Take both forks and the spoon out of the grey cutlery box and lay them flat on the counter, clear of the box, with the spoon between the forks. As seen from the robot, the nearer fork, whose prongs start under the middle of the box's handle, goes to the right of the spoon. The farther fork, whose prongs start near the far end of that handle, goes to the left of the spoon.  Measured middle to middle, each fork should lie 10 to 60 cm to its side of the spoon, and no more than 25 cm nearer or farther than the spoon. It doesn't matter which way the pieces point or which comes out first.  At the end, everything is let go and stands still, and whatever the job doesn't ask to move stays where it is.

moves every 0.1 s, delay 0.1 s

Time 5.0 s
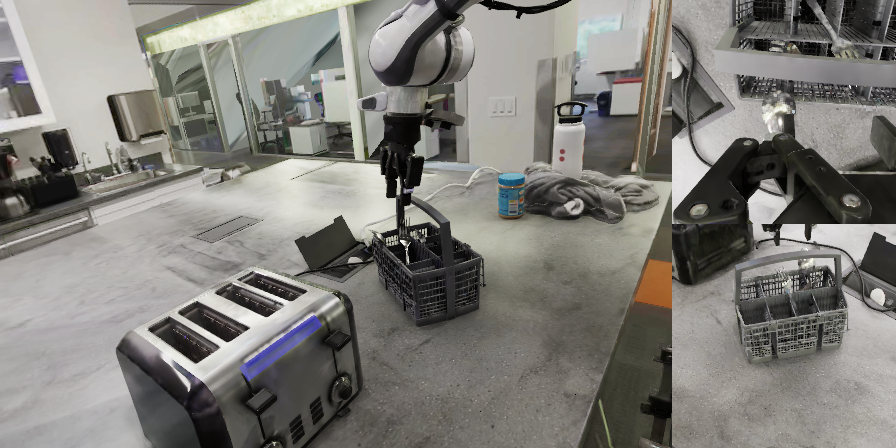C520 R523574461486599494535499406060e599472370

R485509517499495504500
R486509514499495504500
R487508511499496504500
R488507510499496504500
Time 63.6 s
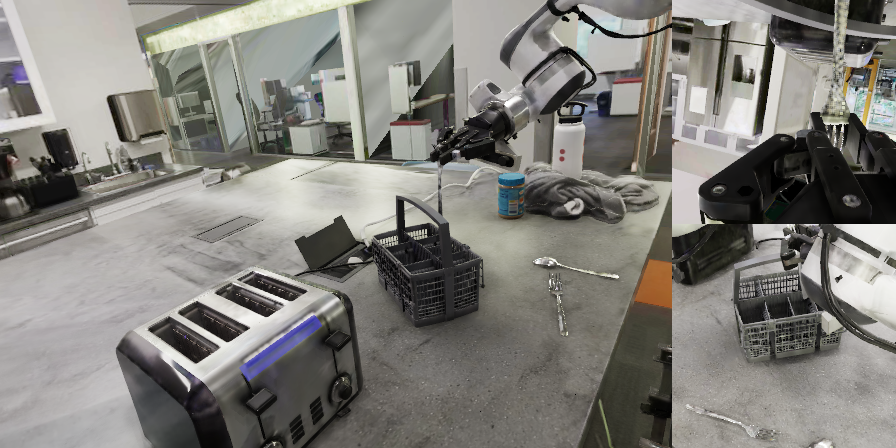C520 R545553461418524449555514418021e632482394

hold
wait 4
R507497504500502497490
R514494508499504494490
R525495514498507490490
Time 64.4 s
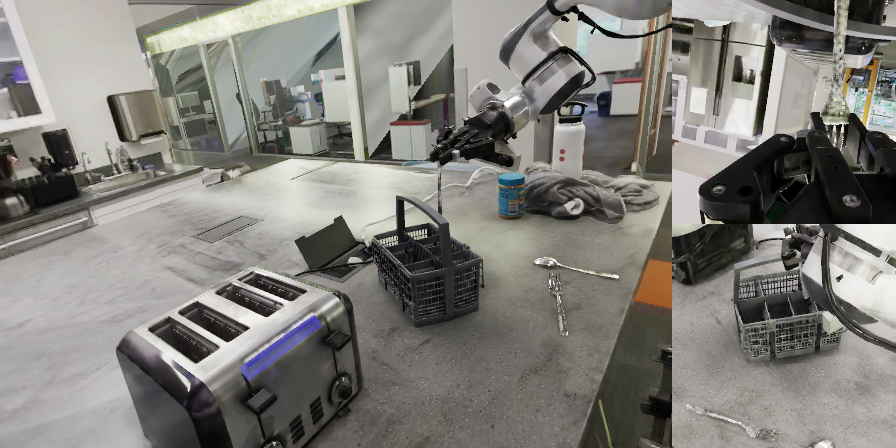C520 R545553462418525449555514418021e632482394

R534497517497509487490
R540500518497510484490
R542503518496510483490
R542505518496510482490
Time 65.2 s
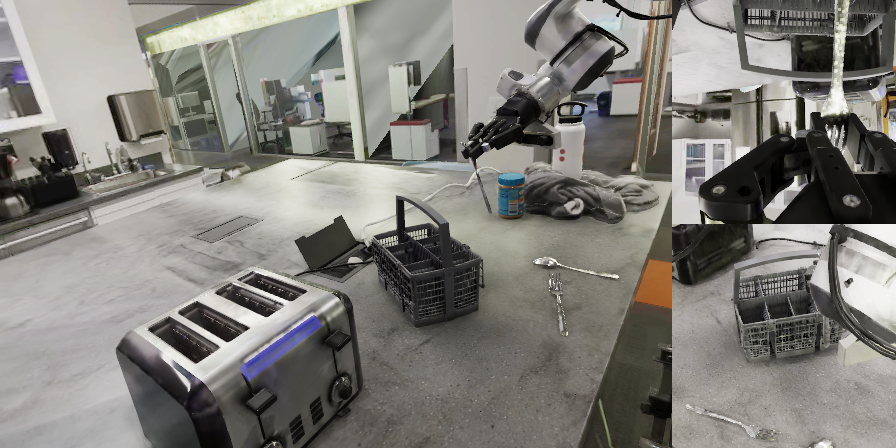C520 R567558476420547463539493408021e635480391

R540514518496511482490
R539516518496511482490
R538517518496510482490
R537518518495510481490
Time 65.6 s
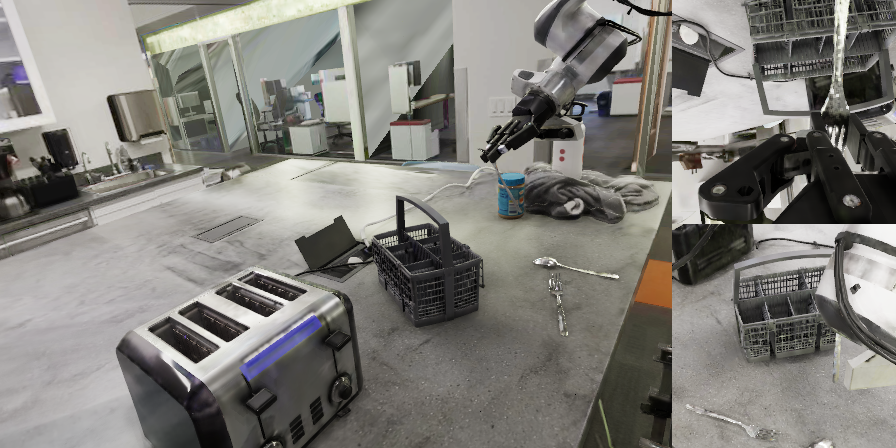C520 R577562482424557469528485405021e636480391

R536520519495510481490
R534524520496511481490
R533527521496511480490
R533531521496511480490
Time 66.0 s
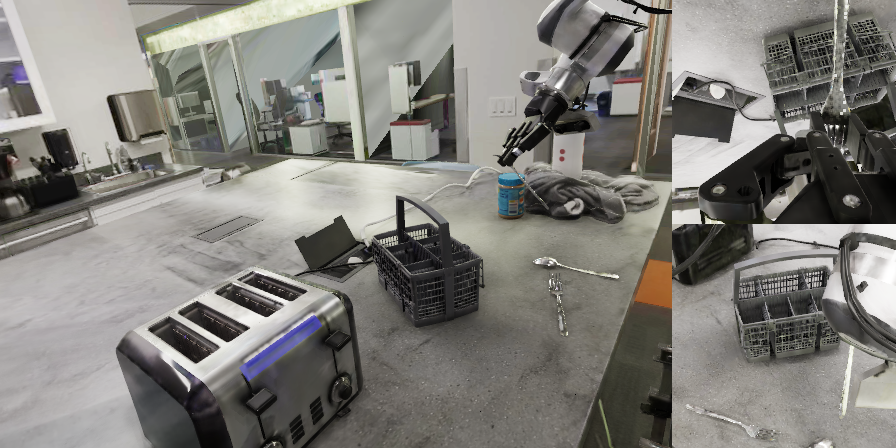C520 R588568488433569474514477404021e635480392

R533532521496511480490
R532534521496511480490
R531535520497511480490
R530536519497511479490
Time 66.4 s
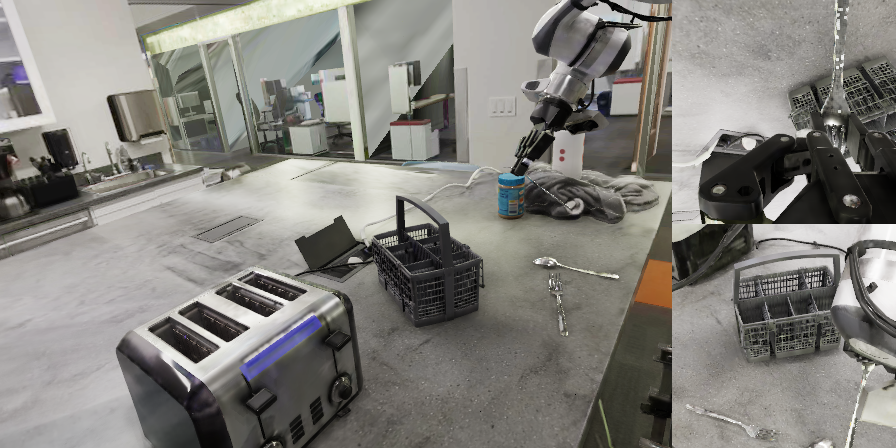C520 R598577494445581478499473404021e634483394

R529538519498511479490
R528539518499512479490
R527540517499512479490
R527541514500513479490
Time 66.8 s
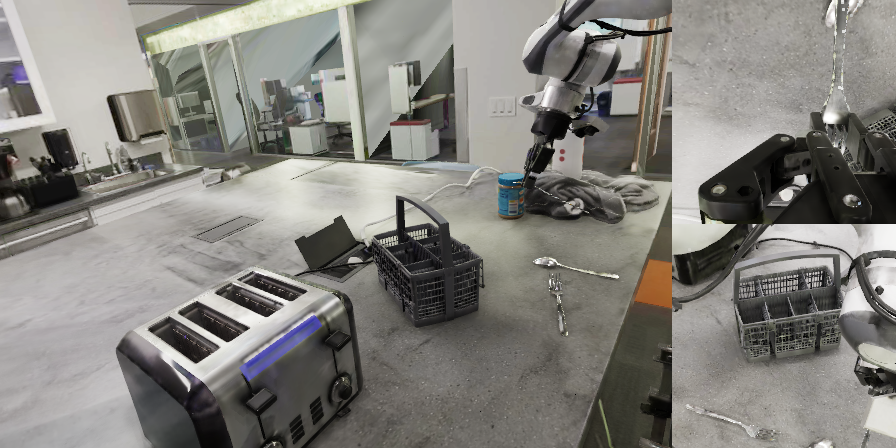C520 R606588499461590482483473405021e630487397

R526542513501513479490
R527543512502513479490
R527543510502513480490
R528543508503513481490
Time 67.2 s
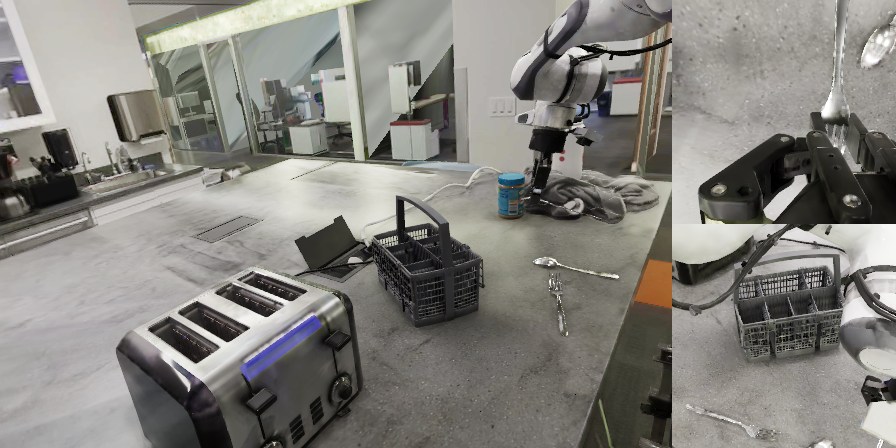C520 R612600503478597487466480408021e625491399

R530543507504513482490
R531541506504512483490
R529537504503511485490
R525530502502509489490
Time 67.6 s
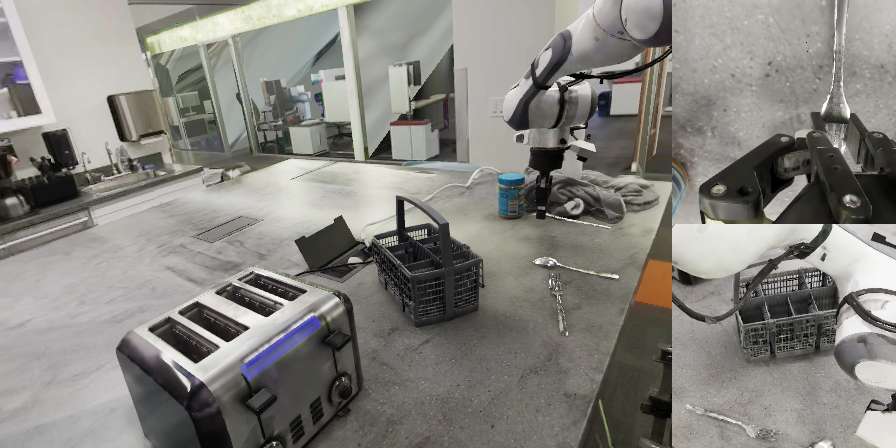C520 R620613507496600493452492413021e620497401

R520526500502507492490
R517522500501505494490
R515519500501504495490
R513517500501504496490
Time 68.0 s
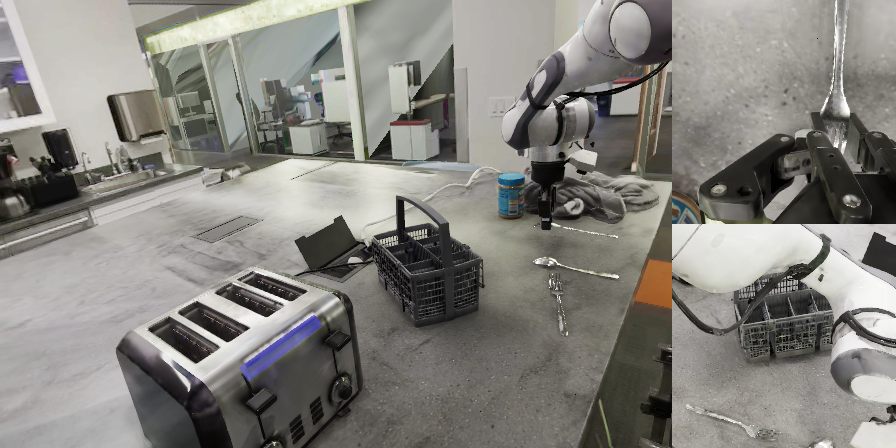C520 R623620508502600494448496415021e619500403

R511512500501503497490
R509511499500502498490
R508511499
R507512499
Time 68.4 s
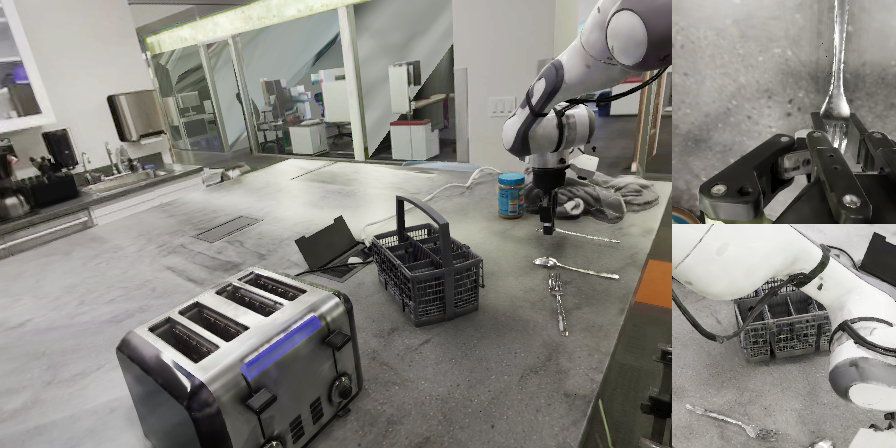C520 R624622508503600495447497416021e618502403

R507511500
R507511500
R507511500
R507509500
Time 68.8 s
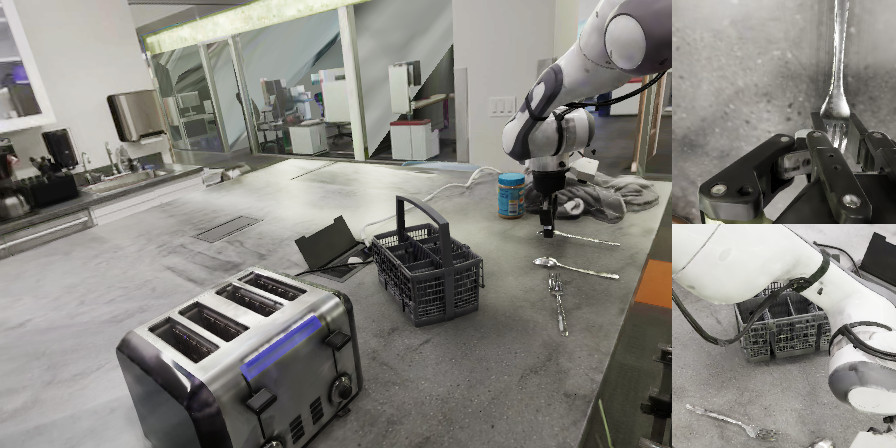C520 R624624508503600495447497415021e618503404

R506507500
R506505500
R506504500
R506504500
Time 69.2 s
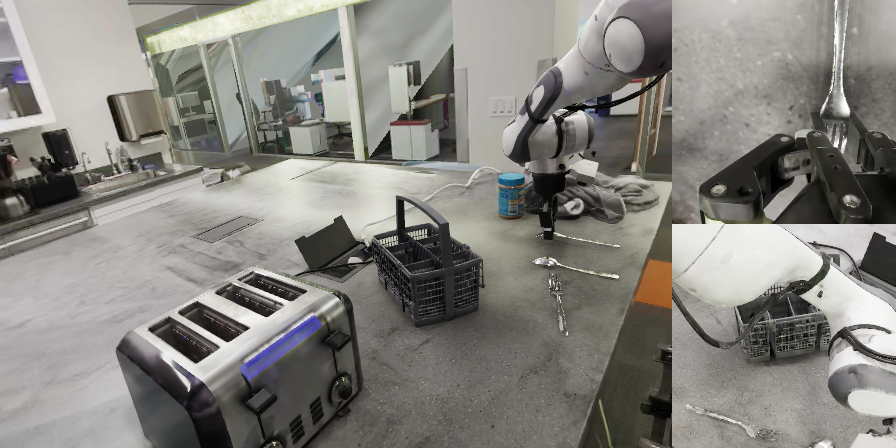C520 R624625508504600495446498416021e618504404

R505503500
R503502500
hold
hold
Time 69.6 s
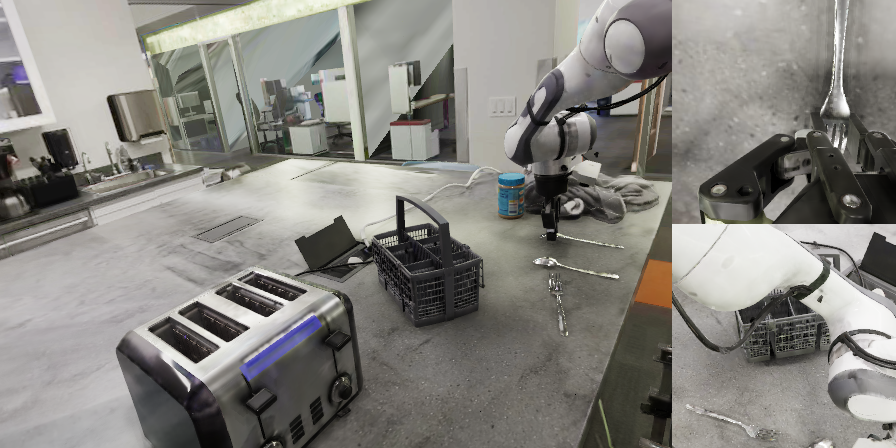C520 R626626508505600495445498416021e618504405

R497500500
R497500500
hold
hold
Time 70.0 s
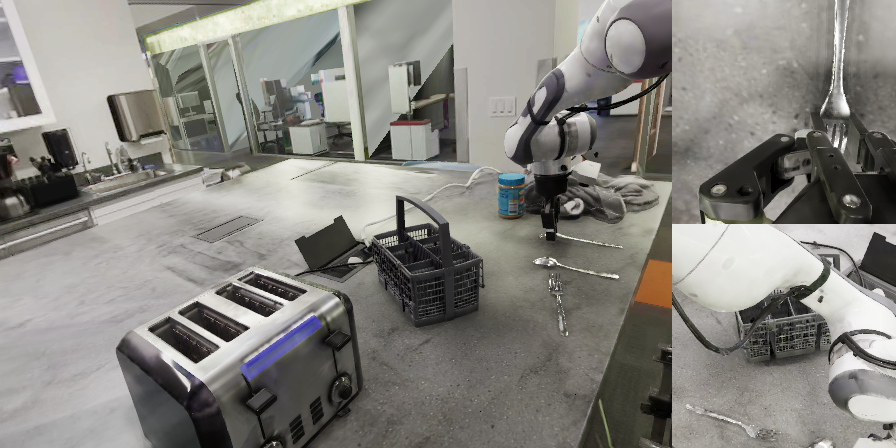C520 R626626508504600495446498416021e619504405

hold
hold
R500500499500500500519
R500500499500500500519
R500500499500500500519
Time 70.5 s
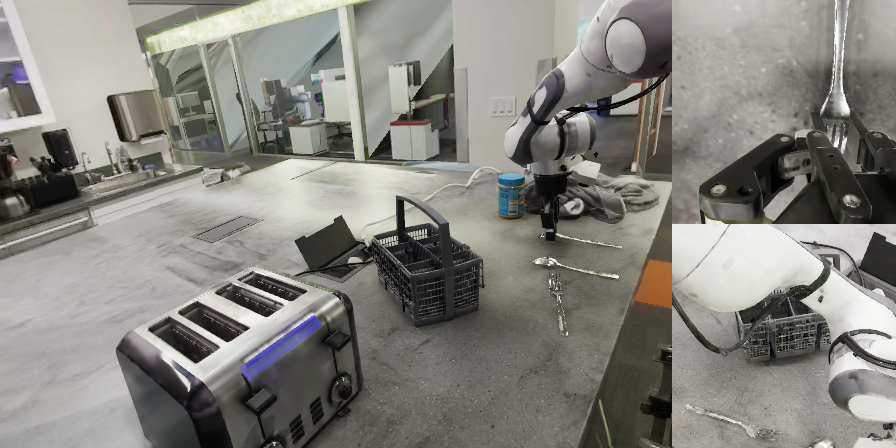C520 R626626508504600495446498416025e619504405

R501500499500500500511
hold
R501499499
R500491499
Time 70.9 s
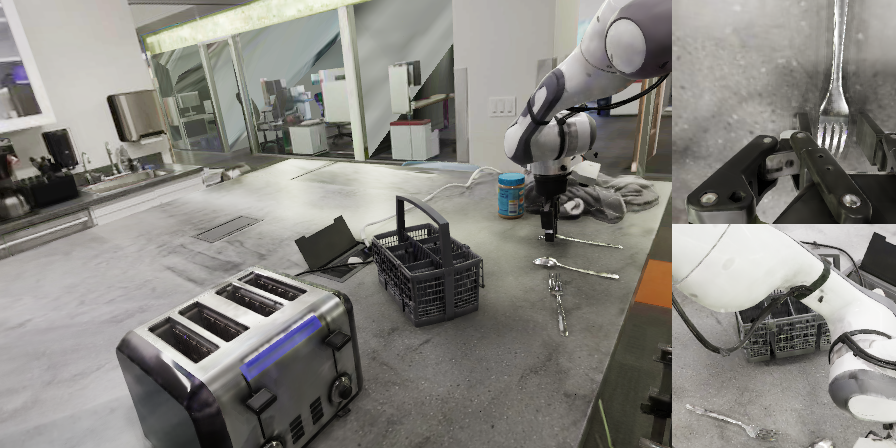C520 R626626508504600495445498416040e619504405

R500483499
R499470500
R499458499
R498444497499500500540
R498435493498501500540
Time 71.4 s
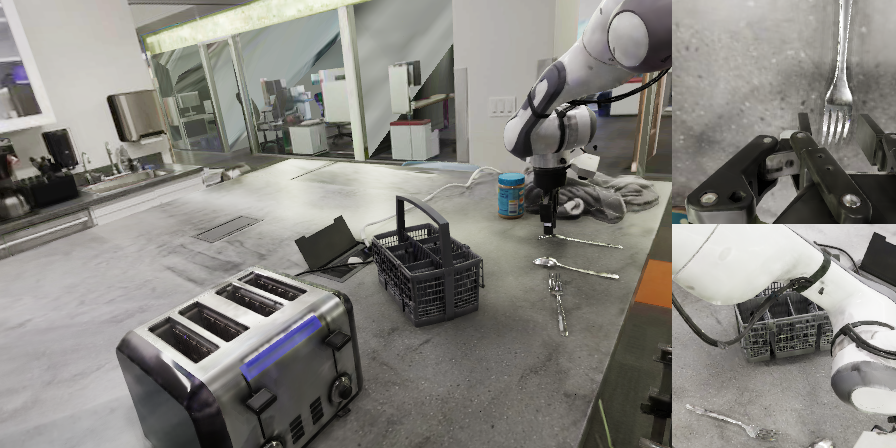C520 R625620510504600497446500416041e619501403

R499430490497501499540
R500428488497501499536
R500449487496500499527
R500470486496500499519
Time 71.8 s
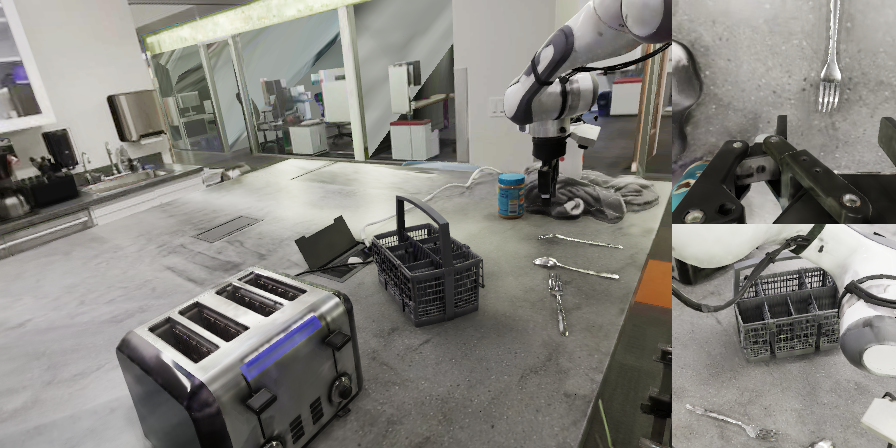C520 R625599512503600498445500416078e621493400

R500488486496500499510
R501498487496500498500
R501500488497500498500
R501499489497500498500
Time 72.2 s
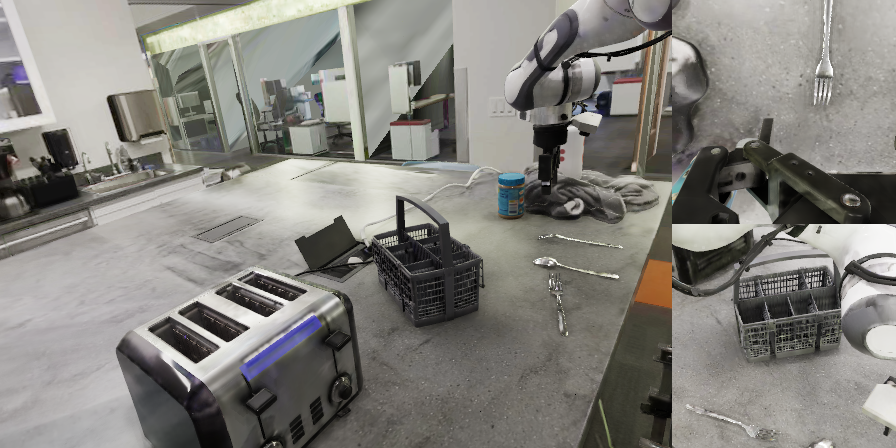C520 R625597511503600497445499416088e621491398

R500498491
R500497493
R500496496
R500496497
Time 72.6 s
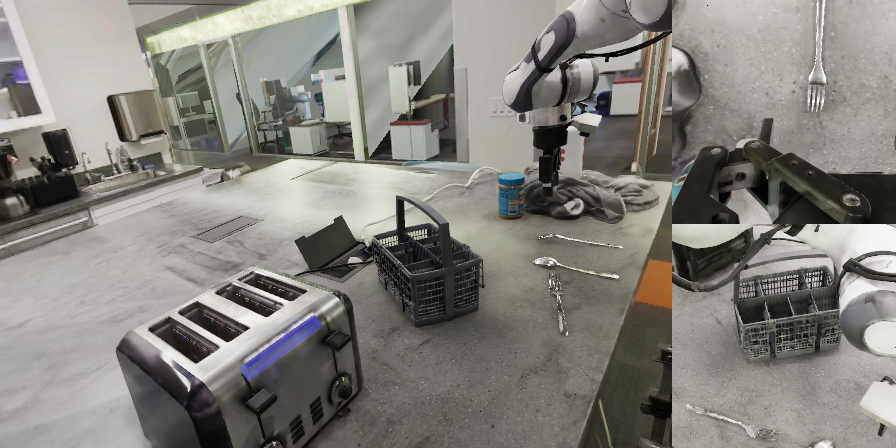C520 R625597509505600495446499416088e620490398

R501497498
R500498499
hold
hold
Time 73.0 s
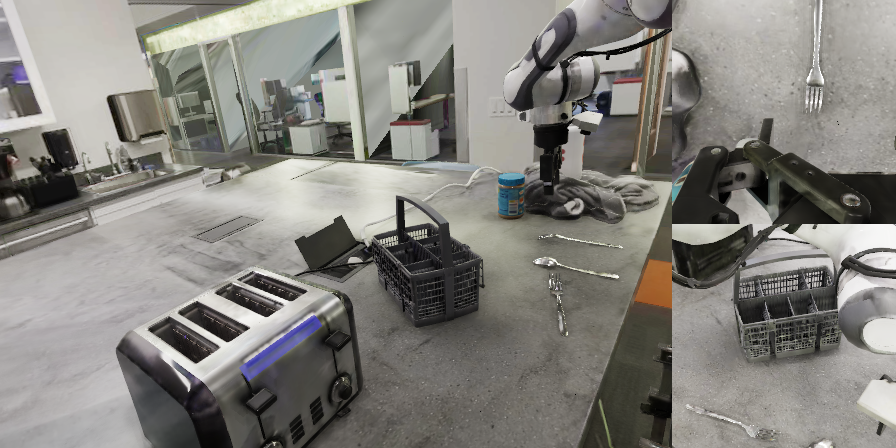C520 R625596508505600495445498416088e620490397

hold
hold
hold
hold
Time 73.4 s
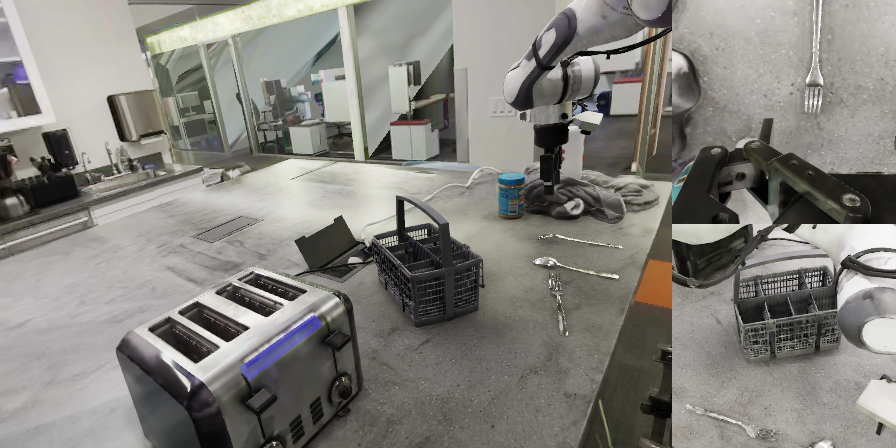C520 R625596508505600495445498416088e620489397

hold
hold
hold
hold
